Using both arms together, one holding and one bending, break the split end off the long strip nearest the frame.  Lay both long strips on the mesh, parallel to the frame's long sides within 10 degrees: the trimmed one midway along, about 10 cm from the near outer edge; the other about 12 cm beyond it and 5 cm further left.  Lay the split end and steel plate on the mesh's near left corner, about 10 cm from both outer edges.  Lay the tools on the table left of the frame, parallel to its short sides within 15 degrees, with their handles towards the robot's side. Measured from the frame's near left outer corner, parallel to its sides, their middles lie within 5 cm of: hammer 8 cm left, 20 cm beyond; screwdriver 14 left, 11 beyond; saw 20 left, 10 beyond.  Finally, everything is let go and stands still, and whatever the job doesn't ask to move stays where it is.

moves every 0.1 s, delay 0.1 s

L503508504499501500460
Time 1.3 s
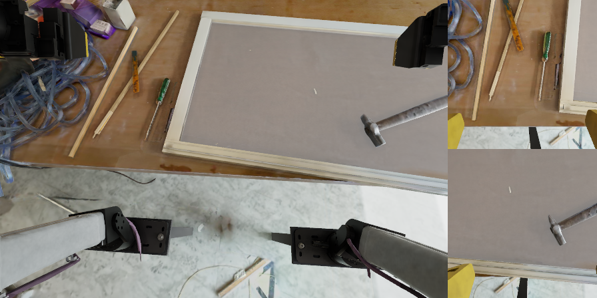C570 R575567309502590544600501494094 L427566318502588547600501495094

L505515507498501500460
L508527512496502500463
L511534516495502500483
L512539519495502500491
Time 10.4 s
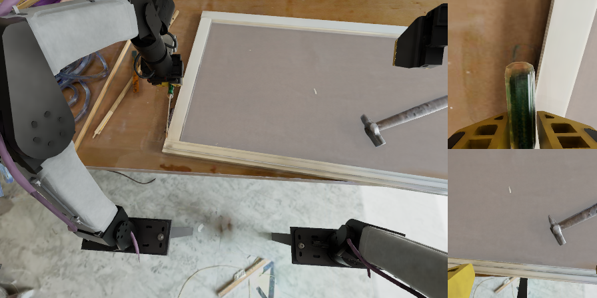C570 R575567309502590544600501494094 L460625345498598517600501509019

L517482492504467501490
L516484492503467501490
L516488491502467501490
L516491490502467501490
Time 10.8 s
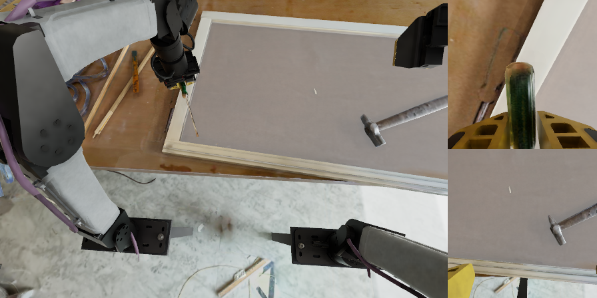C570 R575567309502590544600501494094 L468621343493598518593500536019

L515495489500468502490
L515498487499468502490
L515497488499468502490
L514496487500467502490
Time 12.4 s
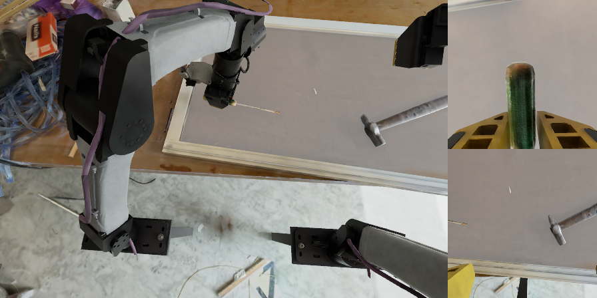C570 R575567309502590544600501494094 L491630334482598506527500596019

L495515495498499502490
L495513496
L495513494498500502490
L495513494498500502490
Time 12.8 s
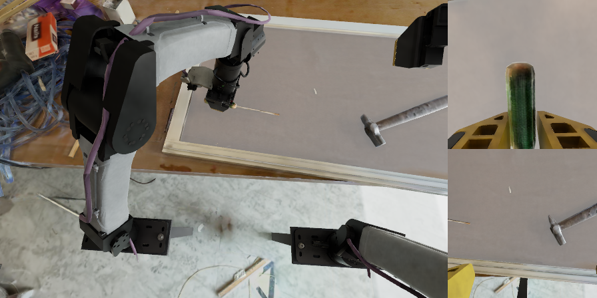C570 R575567309502590544600501494094 L491633335482598506527499596019

L494512494498500503490
L494509494498500503490
L494506494498500503490
L494505494497500503490
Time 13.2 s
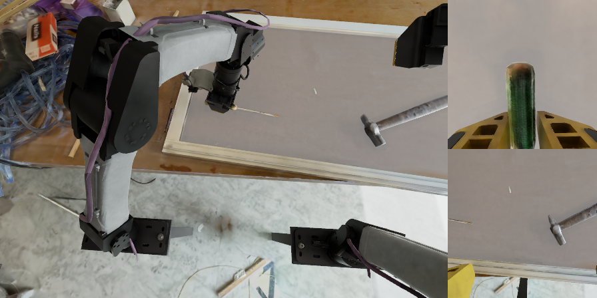C570 R575567309502590544600501494094 L492635335482598506527499596019

L494504493497500503490
L493504493497500503490
L494502494498500503490
L495501495498500502490
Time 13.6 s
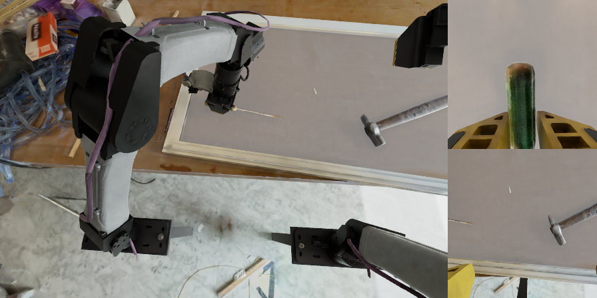C570 R575567309502590544600501494094 L491636334481598505527500596019

L496500496
L496500497
L497500498
L498499499
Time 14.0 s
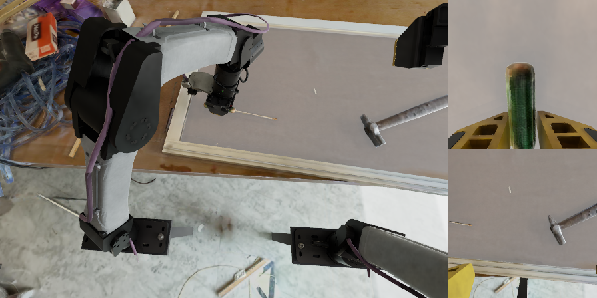C570 R575567309502590544600501494094 L490637333480598504527502596019

L499498501
hold
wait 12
R500500500500500500460 L501499500500500500516
R500500500500500500460 L501499500500500500516
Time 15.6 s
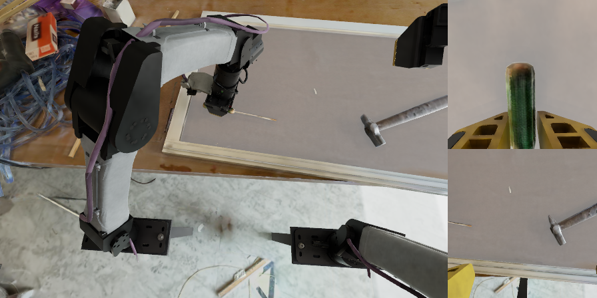C570 R575567309502590544600501494077 L490637333480598504527502596020

R500500500500500500474 L501499501500500500514
R500500500500500500494
hold
hold
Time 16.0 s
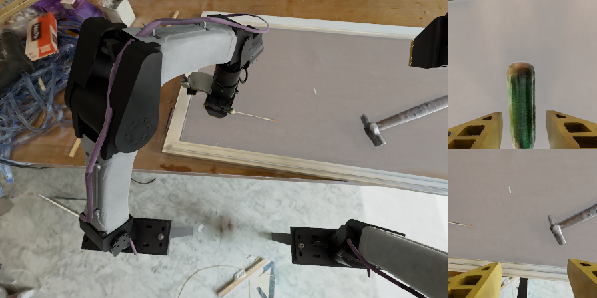C570 R575567309502590544600501494050 L490636333480598504527502596033

hold
hold
R503505501499503500500 L500492500
R506510501499506500500 L500483500
R510518502498511500500 L496472500500501500500
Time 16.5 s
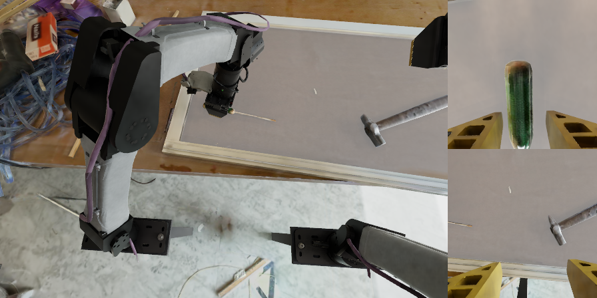C570 R576568309502590544600501494050 L490635333480598504527502596033

R513522503497515500500 L491463500500503500500
R516524504498519499500 L478465502500510499500
R520526505498522498500 L466466506500516497500
R516519504499517498500 L469476507500513498500
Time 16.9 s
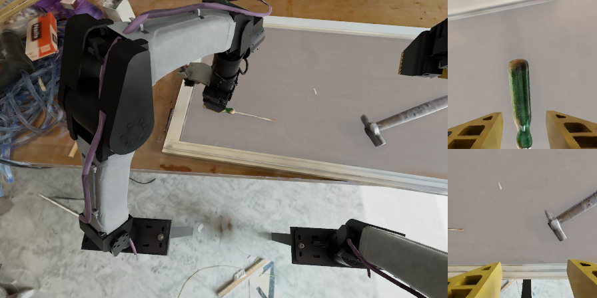C570 R579577309507592538598501479050 L487626334481598505534502594033

R518519505499519498500 L464488507499516498500
R520522506499521499500 L465499506498520498500
R516521505499518499500 L474502503499518498500
R518525505497519500500 L472498510501519495500
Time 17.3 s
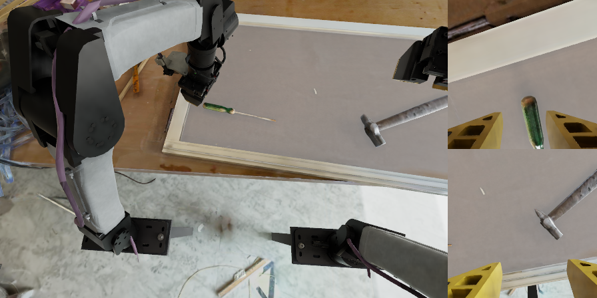C570 R583584310514593534593499464050 L474625335480598503546506588033

R521527506497522500500 L471496514502522494500
R518522504498518500500 L478496511502518494500
R519527504497520500500 L474497513502519494500
R520528504497521499500 L473498513501522494500
